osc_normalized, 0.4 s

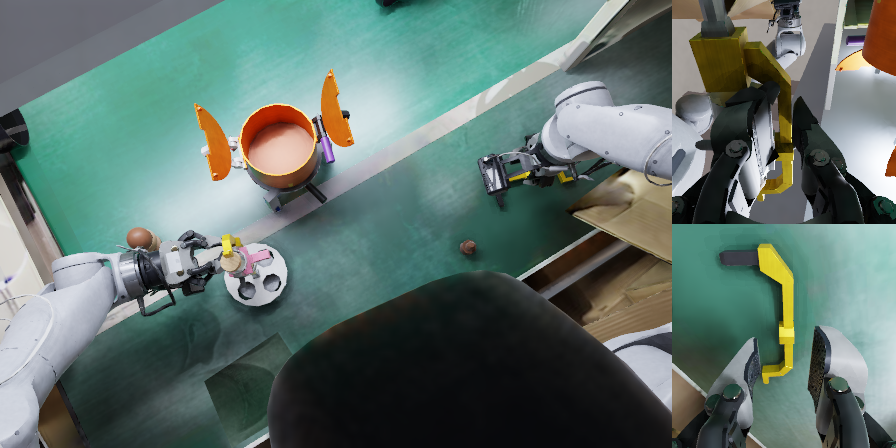R 330 -432 72, 0 3 -100, 99 -15 0, 35. L 379 132 172, -11 -99 -10, 99 -11 2, 8. Camera 192 19 1037, 18 -7 -98, -37 -93 0

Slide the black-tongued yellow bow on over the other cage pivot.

[0.017, 0.031, -0.170, 0.013, -0.001, 0.010, 0.40, 0.000, 0.000, 0.000, 0.000, 0.000, 0.000, 1.00]
